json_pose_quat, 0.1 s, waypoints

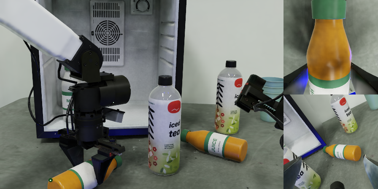R 231 -248 177, 94 27 -22, 12 -85 -51, 88. L 208 91 26, 0 1 -100, -46 -89 -1, 56. Camera -339 -108 346, 96 15 -25, 16 -99 0
{"right": {"position": [0.231, -0.248, 0.177], "rotation": [0.250, -0.775, 0.106, -0.571], "gripper": 0.088}, "left": {"position": [0.208, 0.091, 0.026], "rotation": [0.005, -0.972, 0.235, 0.003], "gripper": 0.056}}

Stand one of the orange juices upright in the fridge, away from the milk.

{"right": {"position": [0.231, -0.248, 0.178]}, "left": {"position": [0.208, 0.091, 0.037], "rotation": [0.003, -0.972, 0.235, 0.004], "gripper": 0.042}}
